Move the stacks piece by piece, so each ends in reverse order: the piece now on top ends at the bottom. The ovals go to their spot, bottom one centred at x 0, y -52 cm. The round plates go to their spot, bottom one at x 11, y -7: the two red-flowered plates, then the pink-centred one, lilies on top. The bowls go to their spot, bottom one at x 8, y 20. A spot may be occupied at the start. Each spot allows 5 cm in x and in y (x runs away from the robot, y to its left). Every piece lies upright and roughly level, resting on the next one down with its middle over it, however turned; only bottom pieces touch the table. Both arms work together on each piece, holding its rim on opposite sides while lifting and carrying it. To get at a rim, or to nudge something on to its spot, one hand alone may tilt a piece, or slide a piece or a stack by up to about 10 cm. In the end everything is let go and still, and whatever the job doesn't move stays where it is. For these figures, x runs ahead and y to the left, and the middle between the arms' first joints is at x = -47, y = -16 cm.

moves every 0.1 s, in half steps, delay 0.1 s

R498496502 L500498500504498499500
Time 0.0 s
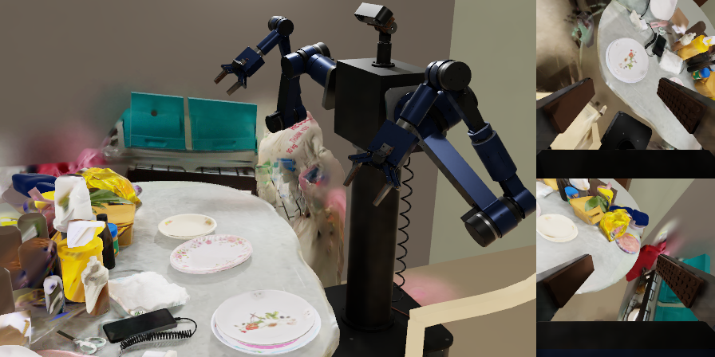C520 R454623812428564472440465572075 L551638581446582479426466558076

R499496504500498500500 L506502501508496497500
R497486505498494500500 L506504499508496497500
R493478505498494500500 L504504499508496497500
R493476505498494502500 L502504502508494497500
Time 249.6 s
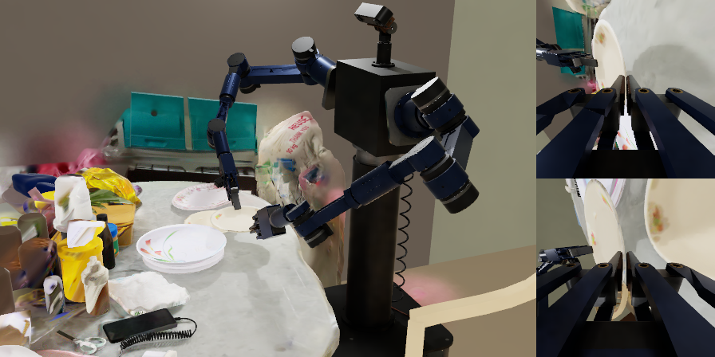C520 R475695701523558422490581558004 L488695661466552579521586453002

R512500474 L510500474496500499498
R512500474498500498497 L508500473
R512498472 L508500473498500498498
R512500472 L508502473495500497498
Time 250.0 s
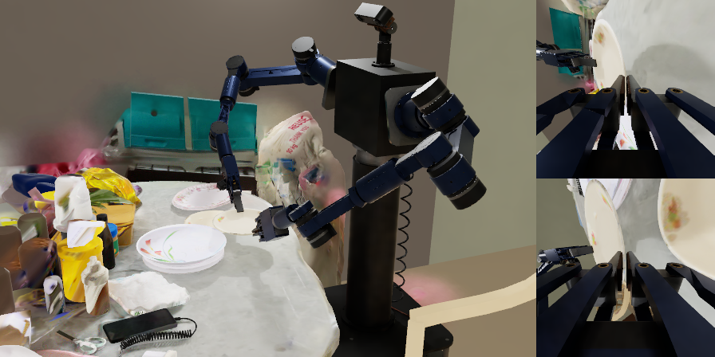C520 R477695695523557421491582557004 L491694655467554578521584451002

R510500472498500500497 L506500473
R510500472 L506500473498502498498
R510500474 L506500473496500499498
R508498473498500500497 L504500471
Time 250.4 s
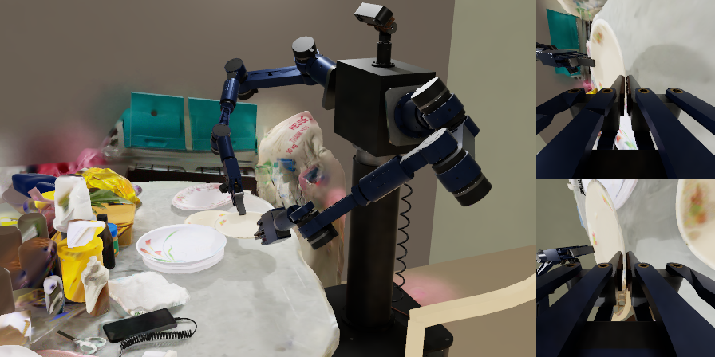C520 R479695690523557421492582556004 L492695650468556576522583449002

R508498471 L506500473498500498498
R508500473 L506500471497500496498
R508500473498500500497 L504500471496500499498
R506500471 L502500471496500499498
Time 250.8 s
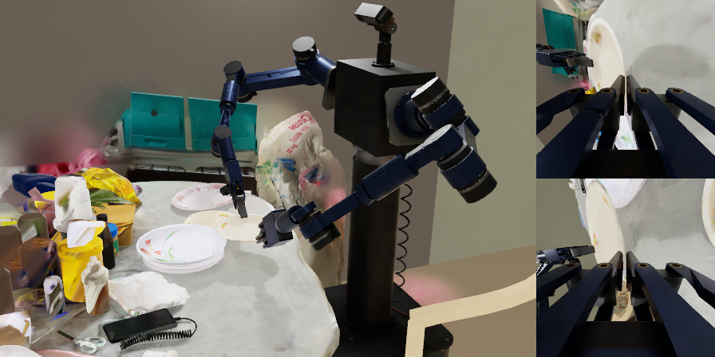C520 R481695684523556420492583556003 L493695644469558575523581446002

R506500473498500500497 L504500471
R506498471 L502500471498500498498
R506500471498498500497 L502500471495500497498
R506500471 L502500471
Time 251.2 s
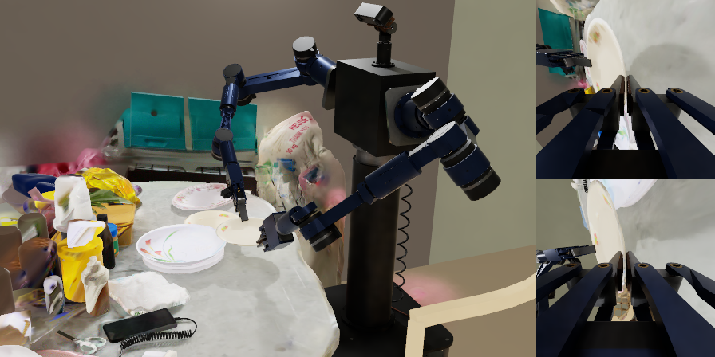C520 R481695678523555419492583555003 L494695638470560574524580444002

R504500473498500500497 L502500471496500499498
R504498471 L502500471
R504500471498500498497 L500500472
R504500471 L500500472498500498498
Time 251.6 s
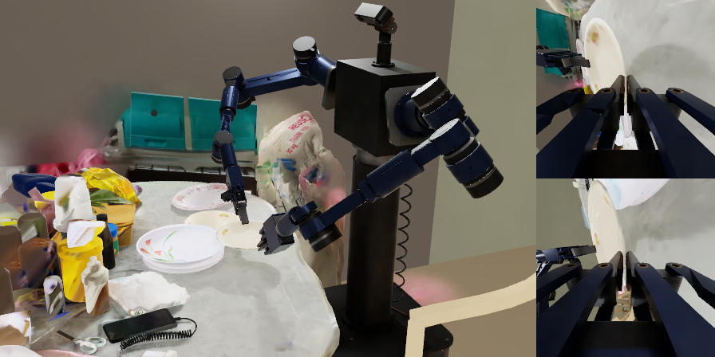C520 R482695672523554419493584554003 L494694632470562572524578442002

R504500473 L500500472496500499498
R504498473498500500497 L500500472
R504500471 L500500472498500498498
R502500471 L498500470496502499498
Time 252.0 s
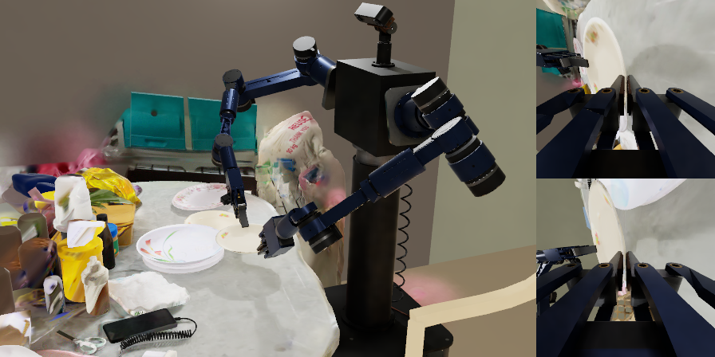C520 R482695666523553418493585553003 L495695626471564571524577441003

R504500471498500500498 L498500472
R504500471 L498500472498500498498
R504500473498502500498 L498500472
R502498473 L498500470498502498498
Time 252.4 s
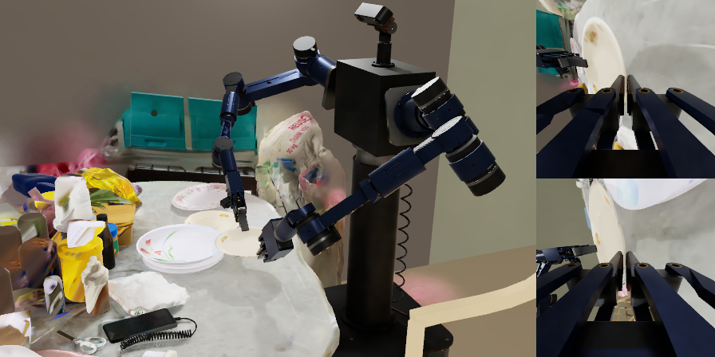C520 R482695660522552417494585552003 L494694620472566570524575439003

R502500471 L498502470
R502500471498502500498 L496502472496500499498
R504498473 L498500472
R502500473 L498500472498502498498
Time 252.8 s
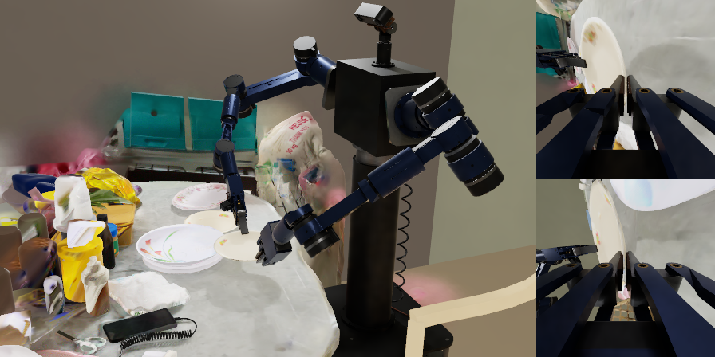C520 R482695655521551417494586551003 L494694614474567569524574437003

R502500471 L498500470
R502500471498502500498 L496500470498502500498
R504498471 L496500472
R504500473 L496500472498502498498
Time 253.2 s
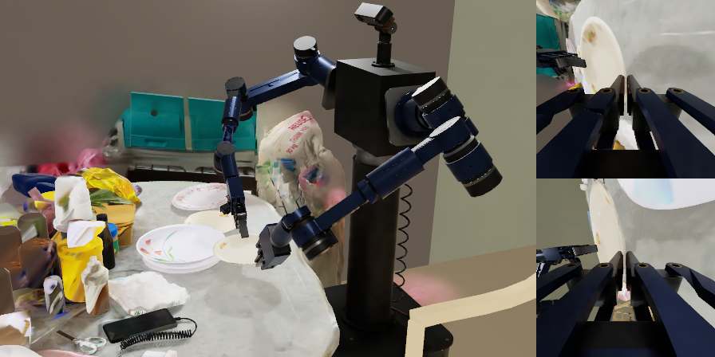C520 R483695649520550416495586550003 L493694608475568569524573436003

R502500473500502500498 L498500472
R502500473 L496502470
R504500473500502500498 L496502470498502500498
R504498471498504500498 L496500472
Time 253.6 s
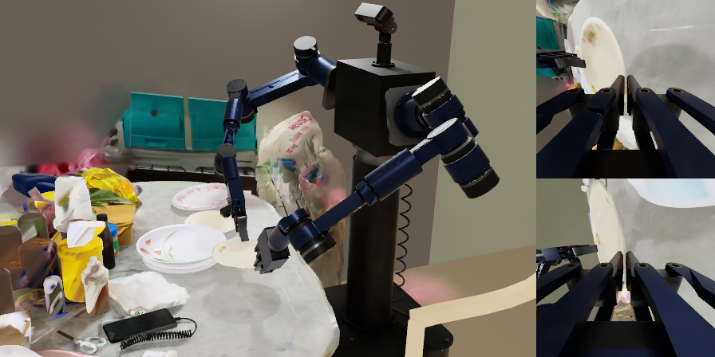C520 R483695643519550416496586550003 L493694603477569569523572435003

R504500471 L496500472498502500498
R504502473500502500498 L498502472498504498498
R504502473 L496504472
R502504473500502500498 L496506472
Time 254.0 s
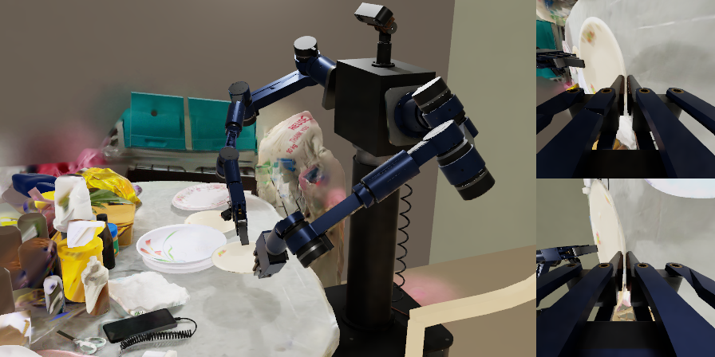C520 R483695637517550415498587550003 L492694596479570568522571433003

R504506473500504500498 L496508472500502500498
R506508475 L496508472
R506510475500502500498 L496512474500502500498
R504512475 L498514476500504498498
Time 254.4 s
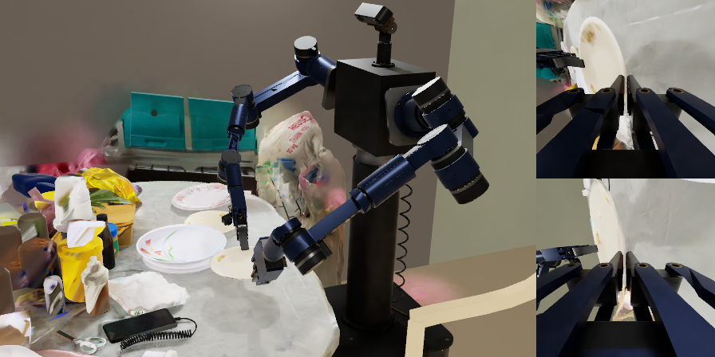C520 R483697632515550415499586550003 L491696591480570568520571433003

R505512477500502500498 L496514474
R505514477 L496516476500502500498
R505516477500502500498 L497518478
R505518479500504500498 L497518478500502500498
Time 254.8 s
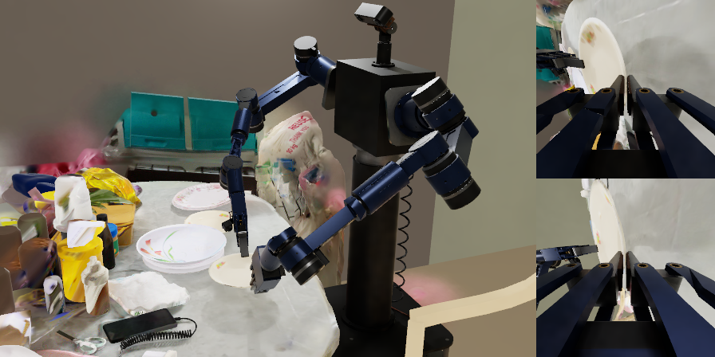C520 R483700627513550414500586550003 L491699586482570569519571432003

R507518479 L497518478
R507518479500502500498 L497520480500502500498
R507518479 L499520480500504498498
R505520481500502500498 L497522480
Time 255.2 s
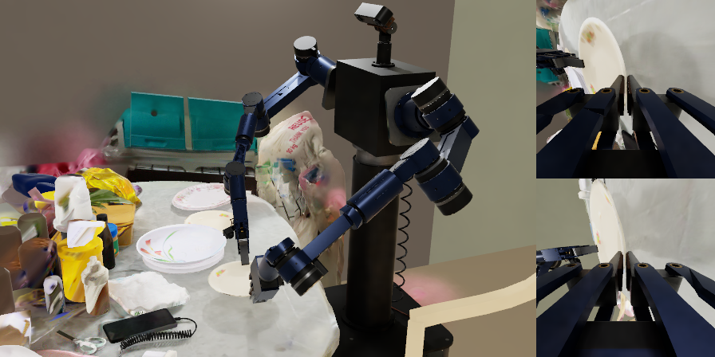C520 R484703623511550414501586550003 L490702581483570569517571432003

R505522481 L495522482
R505520481500502500498 L497522482500502500498
R506512489 L499514490
R505512495 L500514498
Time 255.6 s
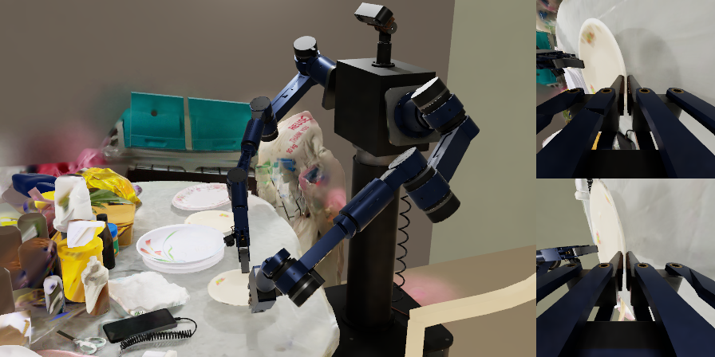C520 R484708619509550414502586550003 L490707577485570569515571431003

R500516498 L500516500
R504516497 L500518498
R504514497 L499516496
R504512497 L500512498
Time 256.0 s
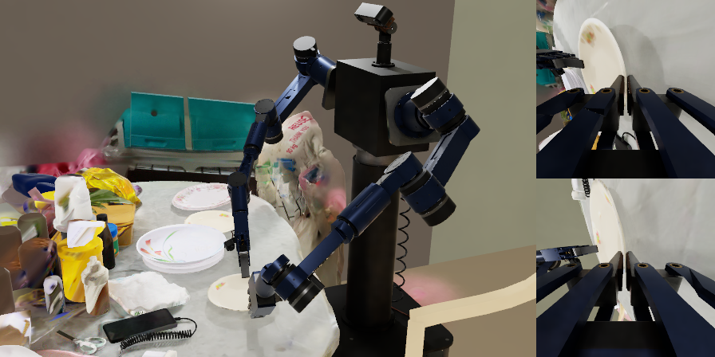C520 R484711619509550414502586550003 L490710577485570569515571431003

R504508497 L500508498
R504502497498500500514 L500504500500500500514
R502498500498500500511 L500500500500500500510
R500498500500500500509 L500496500500500498509
